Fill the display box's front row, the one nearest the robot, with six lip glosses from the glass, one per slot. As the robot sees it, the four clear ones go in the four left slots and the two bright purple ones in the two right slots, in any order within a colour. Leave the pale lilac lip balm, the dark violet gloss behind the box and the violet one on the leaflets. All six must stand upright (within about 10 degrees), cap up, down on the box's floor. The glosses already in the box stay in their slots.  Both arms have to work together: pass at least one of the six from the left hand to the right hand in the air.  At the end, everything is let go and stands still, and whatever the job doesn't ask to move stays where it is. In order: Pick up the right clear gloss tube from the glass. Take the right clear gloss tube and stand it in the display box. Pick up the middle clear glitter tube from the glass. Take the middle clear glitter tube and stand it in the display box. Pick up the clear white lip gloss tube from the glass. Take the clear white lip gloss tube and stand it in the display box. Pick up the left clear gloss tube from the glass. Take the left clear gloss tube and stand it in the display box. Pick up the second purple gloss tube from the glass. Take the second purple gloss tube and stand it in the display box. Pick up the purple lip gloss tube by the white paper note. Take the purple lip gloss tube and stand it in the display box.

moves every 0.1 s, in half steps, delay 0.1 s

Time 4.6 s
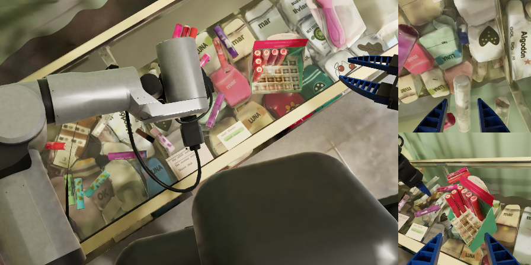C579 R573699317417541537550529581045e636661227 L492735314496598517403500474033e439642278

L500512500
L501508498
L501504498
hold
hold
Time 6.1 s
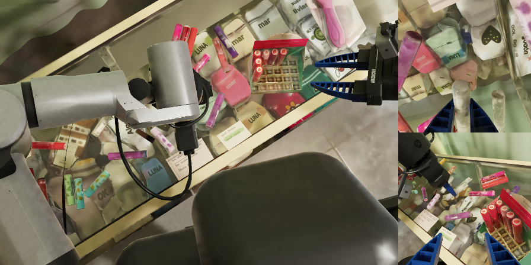C579 R554693312409539511526535590045e636660243 L493728311504598520401507484015e432638274

R414478479495466503500 L501432463517552470490
R413480478495466503500 L502436459518556466490
R413480478494464505500 L498438456519556464490
R412482480496464505500 L500438458517556463490
R410484480496464505500 L499438460516556465490
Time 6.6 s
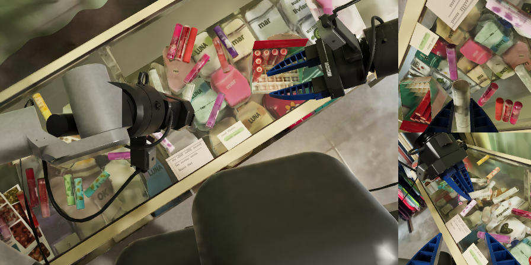C579 R532689306409536479496540591045e629662265 L495711301544587522414534538015e409633254

R409486477494464505500e429514592 L500432458520560462490e452526421
R411490478494466505500e424506588 L499432462520558462490e462536432
R414494479497468503500 L499432462520556460490e472540448
R424500475497474503500 L498444470516544467490e483534466
R435506474498480501500 L498458479511532476490e491526481
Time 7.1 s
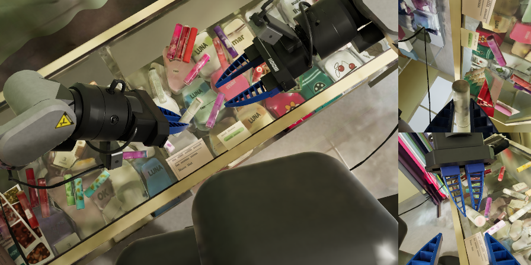C579 R510687300418532452467544584045e611667286 L495697291572570506451544575015e400637241

R451514475498488499500e465498525 L497484495503510490490
R463514477e486492513
R480516482
R487510486
R493506494
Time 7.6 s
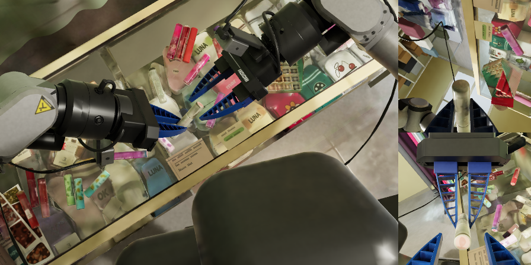C579 R501690295422531446461544581045e604667291 L495694290577564502461545581015e399640239

R497504497
hold
hold
R497502497501498498460
R493500496501498496460
